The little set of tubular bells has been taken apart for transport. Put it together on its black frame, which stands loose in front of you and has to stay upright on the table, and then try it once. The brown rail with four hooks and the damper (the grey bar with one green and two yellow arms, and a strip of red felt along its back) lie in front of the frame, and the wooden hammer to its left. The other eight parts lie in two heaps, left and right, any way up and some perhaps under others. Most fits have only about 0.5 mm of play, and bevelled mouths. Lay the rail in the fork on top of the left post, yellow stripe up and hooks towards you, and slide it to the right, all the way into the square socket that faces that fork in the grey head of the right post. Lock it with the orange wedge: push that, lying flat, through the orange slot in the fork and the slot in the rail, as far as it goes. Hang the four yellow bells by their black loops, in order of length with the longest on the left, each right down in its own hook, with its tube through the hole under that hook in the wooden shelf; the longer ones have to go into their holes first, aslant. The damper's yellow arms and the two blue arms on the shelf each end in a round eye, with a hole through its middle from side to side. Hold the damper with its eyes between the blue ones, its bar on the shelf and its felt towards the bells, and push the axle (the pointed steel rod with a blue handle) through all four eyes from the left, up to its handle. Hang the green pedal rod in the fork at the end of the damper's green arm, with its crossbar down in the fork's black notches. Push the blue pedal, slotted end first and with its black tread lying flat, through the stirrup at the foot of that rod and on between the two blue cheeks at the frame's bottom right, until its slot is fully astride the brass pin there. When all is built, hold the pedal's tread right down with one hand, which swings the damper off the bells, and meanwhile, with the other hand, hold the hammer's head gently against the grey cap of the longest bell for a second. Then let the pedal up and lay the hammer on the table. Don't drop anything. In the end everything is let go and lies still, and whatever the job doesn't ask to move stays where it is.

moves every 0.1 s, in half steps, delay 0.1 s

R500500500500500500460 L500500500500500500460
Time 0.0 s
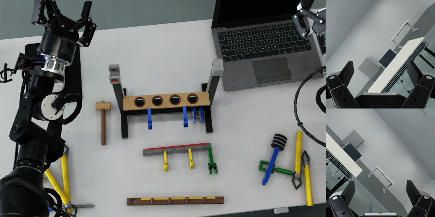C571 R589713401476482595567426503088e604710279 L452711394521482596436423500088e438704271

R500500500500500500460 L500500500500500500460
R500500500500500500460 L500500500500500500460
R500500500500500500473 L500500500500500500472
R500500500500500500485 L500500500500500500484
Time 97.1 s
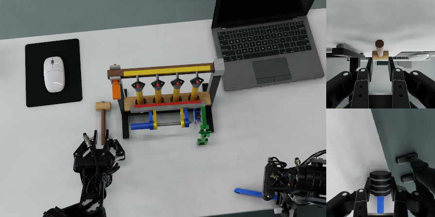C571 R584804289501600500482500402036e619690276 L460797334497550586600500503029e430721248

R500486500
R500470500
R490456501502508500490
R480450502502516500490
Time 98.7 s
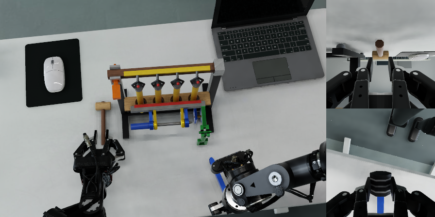C571 R546795284501600498406500466036e587685293 L460797334497550586600500503029e430721248

R456502511502522500490
R460504512502518500490e455496503
R462504514502516500490e453492503
R466502514502514500490
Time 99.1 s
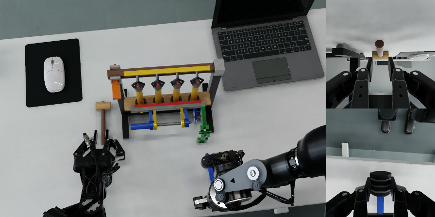C571 R538796286501600498401500483036e578685294 L460797334497550586600500503029e430721248

R476500513502510500490
R486500513
R493500509500504500490e470478501
R493500507e464472500
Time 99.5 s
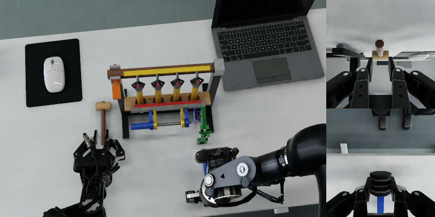C571 R534796288500600499400500490036e574684294 L460797334497550586600500503029e430721248

R494498515502500500490
R495498511
R497500508e480486498
R497500506500502500490e474482497
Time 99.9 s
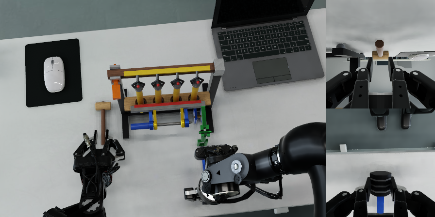C571 R533797289500600499400500492036e569681294 L460797334497550586600500503029e430721248

R497498506
R498498504
hold
hold
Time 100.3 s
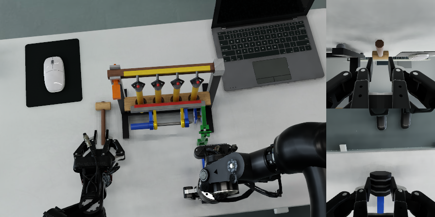C571 R532796290500600499400500492036e566680294 L460797334497550586600500503029e430721248

hold
hold
hold
hold
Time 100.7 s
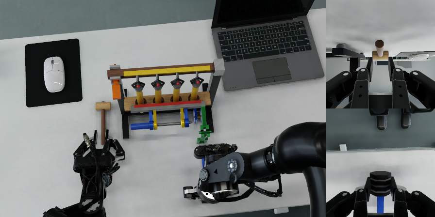C571 R532796290500600499400500492036e566679294 L460797334497550586600500503029e430721248

hold
hold
hold
hold
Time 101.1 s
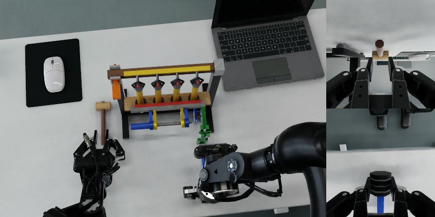C571 R532796290500600499400500492036e566679294 L460797334497550586600500503029e430721248

hold
hold
hold
hold
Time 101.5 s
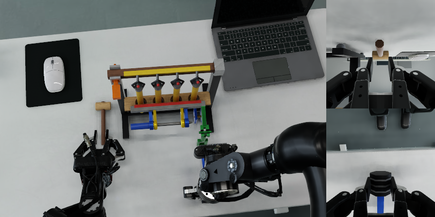C571 R532796290500600499400500492036e566679294 L460797334497550586600500503029e430721248

hold
hold
hold
hold
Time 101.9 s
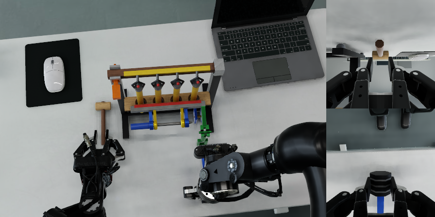C571 R532796290500600499400500492036e566679294 L460797334497550586600500503029e430721248

hold
hold
hold
hold
hold
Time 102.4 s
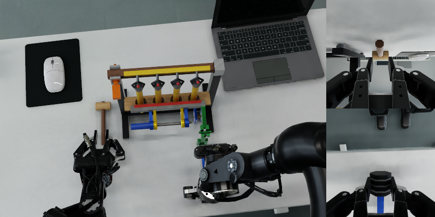C571 R532796290500600499400500492036e566679294 L460797334497550586600500503029e430721248

hold
hold
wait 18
R502500500 L500502502
R501500508
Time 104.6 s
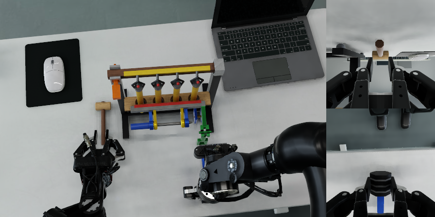C571 R532796290500600499400500492036e566679294 L460797334497550586600500503029e430721248

R500500514
R500500520e488492499 L504502502e504510486
R500500520e486492498 L502502504e504512484
R498498520 L500508496
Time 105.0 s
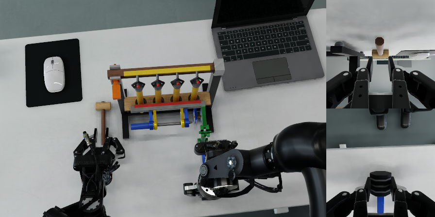C571 R533796293500600498400500493036e566679294 L460797335497550587600500503029e430722247

R498500518 L500502502
R500500518 L500500504
R500500518 L500500504
R499504524 L499500506
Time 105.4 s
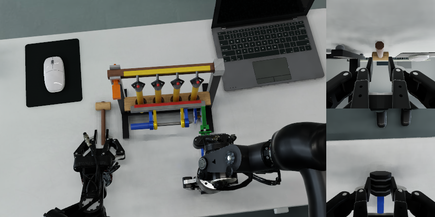C571 R532796297500600499400500492036e565678293 L460798335497550586600500503029e431723246

R498506532 L499500506
R498506536 L500500504e505510489
R498506536 L502500504e506510487
R500508536 L500506498
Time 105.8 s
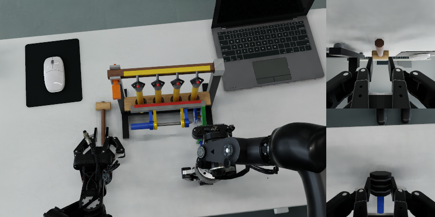C571 R531797303500600499400500492036e564680293 L460798336497550587600500503029e431723246

R500508536 L500504500
R499506526 L500502504
R500504518 L500502504
R501502512 L500500504
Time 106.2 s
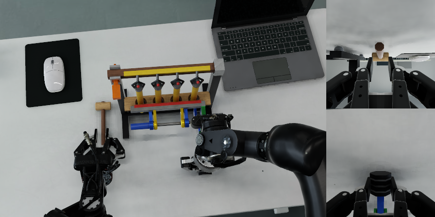C571 R531798309500600499400500492036e564682293 L460799336497550586600500503029e432724245

R500502514 L500500504
R500502514 L499500506
R501502512 L499500506
R501502512 Le505508489
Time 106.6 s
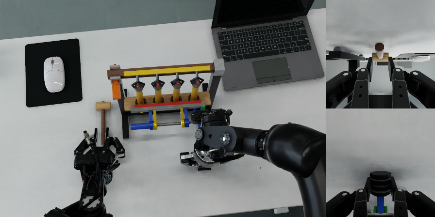C571 R531798313500600499400500492036e563684293 L460799336497550586600500503029e433724245

R501502512 L500500504e506510487
R500502514 L500512502
R500502514 L501514510
R501502508 L501510526
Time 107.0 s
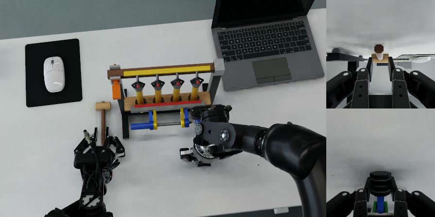C571 R530798315500600499400500492036e563685293 L460800337497551586600500503029e434725244

L500512534
L499510526
L502506516
L501502508
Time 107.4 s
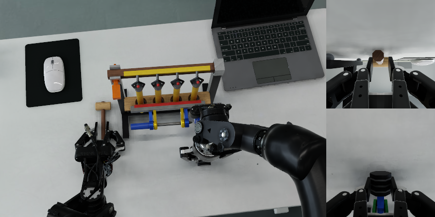C571 R530798316500600499400500492036e562685293 L459802342497550586600500503029e438726247

L502500504
hold
hold
hold
hold
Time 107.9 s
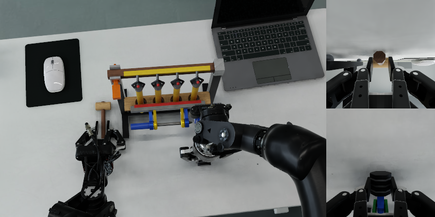C571 R531798316500600499400500492036e562685293 L460802343497550587600500503029e439726248

hold
hold
hold
hold
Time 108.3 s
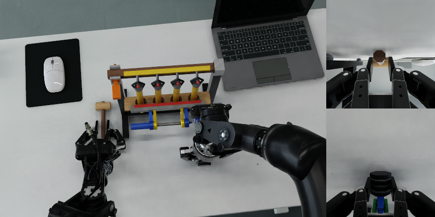C571 R531798316500600499400500492036e562685293 L460802343497550587600500503029e440726248

hold
hold
hold
hold
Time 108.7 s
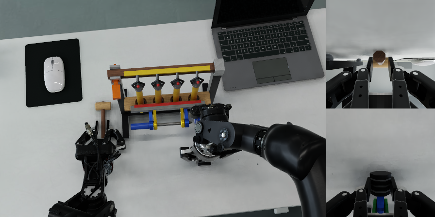C571 R531798316500600499400500492036e562685293 L460802343497550586600500503029e440726248

hold
hold
hold
hold
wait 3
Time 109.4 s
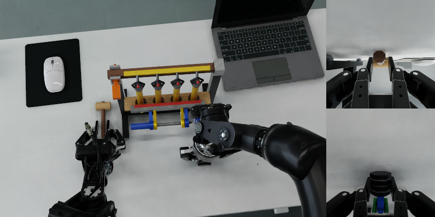C571 R531798316500600499400500492036e562685293 L460802343497550586600500503029e440726248

hold
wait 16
R500500500500500500514 L500500500500500500470
R500500500500500500514 L500500500500500500470
R500500500500500500512 L500500500500500500483
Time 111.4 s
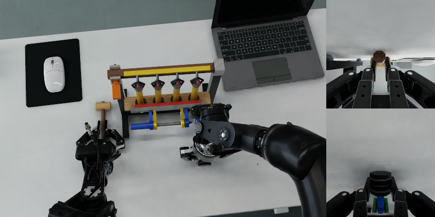C571 R531798316500600499400500492042e562685293 L460802343497550586600500503015e440726248

R499500492 L500500500500500500489
R499500494 L500500500500500500489
R498500496 L500500500500500500489
hold
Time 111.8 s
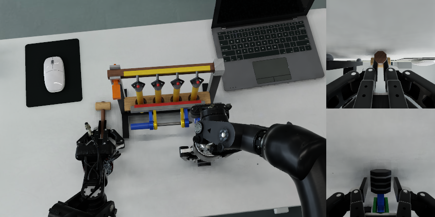C571 R531798316500600499400500492049e562685293 L460802343497550586600500503012e439726248

R500488498 L500484500
R500474498 L500466500
R498468500508500501500 L491444491502506498490
R498468502516500502500 L484432480504512498490
